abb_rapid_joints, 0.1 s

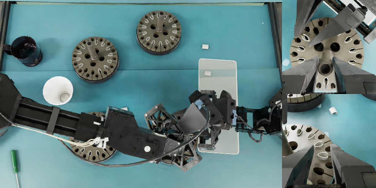R joints 11 14 67 17 -63 -2, -14 -100 57, 9 94 -33, 99 -10 -1, 20. L joints -12 32 -19 20 61 -55, -59 -94 113, 25 -33 -91, -82 -57 -1, 15. Camera -157 6 797, 28 -1 -96, 0 -100 1
T_ROB_R: MoveAbsJ [10.8,14.4,67.4,16.8,-63.0,-1.5], vmax, fine, tool0;
T_ROB_R: g_MoveTo 20.4;
T_ROB_L: MoveAbsJ [-12.5,32.3,-18.6,20.5,60.8,-54.9], vmax, fine, tool0;
T_ROB_L: g_MoveTo 15.4;

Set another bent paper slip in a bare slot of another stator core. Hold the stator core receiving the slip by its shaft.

T_ROB_R: MoveAbsJ [9.7,8.8,66.5,16.6,-52.4,-4.0], vmax, fine, tool0;
T_ROB_R: g_MoveTo 0.0;
T_ROB_L: g_MoveTo 0.0;
